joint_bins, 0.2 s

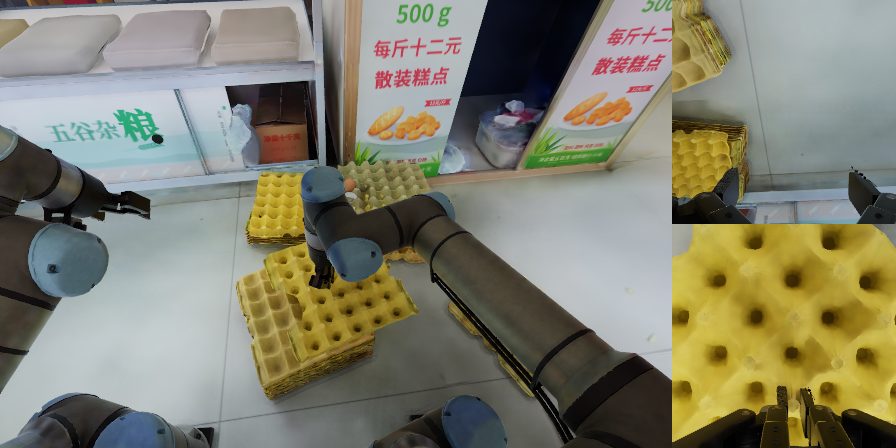R joints 111 -104 116 -103 -91 -43, 312 -49 246, 1 0 -100, -90 43 -1, 13. L joints 72 -126 112 -104 -83 -15, 379 360 428, 47 -1 -88, 0 100 -1, 87. Camera -110 -49 920, 67 -3 -74, -5 -100 0

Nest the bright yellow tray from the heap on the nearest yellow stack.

151 144 119 121 128 152 1 128 128 128 128 128 128 254
